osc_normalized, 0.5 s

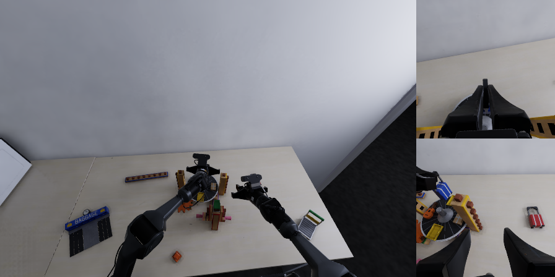R 364 -187 223, 75 22 -63, 20 -97 -9, 45. L 498 -10 202, 79 -12 -61, -13 -99 2, 7. Camera -40 7 971, 69 -4 -72, -3 -100 2

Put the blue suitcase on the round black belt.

[0.042, 0.096, -0.206, 0.168, 0.488, -0.020, 0.10, 0.046, 0.014, -0.184, -0.001, -0.002, 0.016, 1.00]
